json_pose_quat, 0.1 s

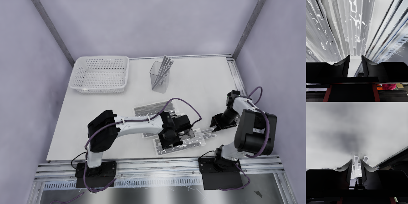R 187 -314 33, -3 9 -100, -98 -22 1, 25. L 104 -43 58, 3 -14 -99, -98 -22 0, 40. Camera -186 -9 937, 52 2 -85, -3 -100 -4
{"right": {"position": [0.187, -0.314, 0.033], "rotation": [0.023, -0.779, 0.626, 0.040], "gripper": 0.025}, "left": {"position": [0.104, -0.043, 0.058], "rotation": [0.047, 0.779, -0.623, 0.055], "gripper": 0.040}}

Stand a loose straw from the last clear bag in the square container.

{"right": {"position": [0.189, -0.313, 0.018], "rotation": [0.022, -0.779, 0.625, 0.034], "gripper": 0.026}, "left": {"position": [0.104, -0.043, 0.048], "rotation": [0.048, 0.779, -0.623, 0.062]}}
